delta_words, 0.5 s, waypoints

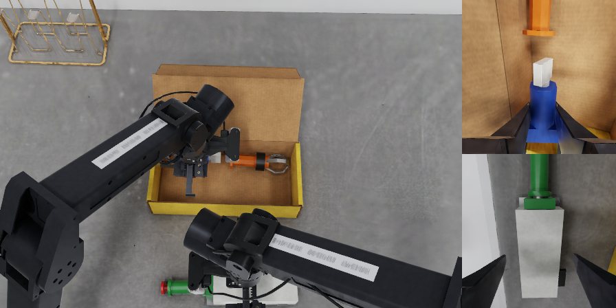R 34 774 152, 0 100 0, -1 0 100, 79. L -67 785 395, -3 96 29, -3 29 -96, 26. Camera 853, 1 89 45, 100 -1 0

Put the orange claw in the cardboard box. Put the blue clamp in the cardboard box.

R right 1 tipaway 0 open 1 L right 3 down 22 away 7 tipaway 1 tipright 1 close 26
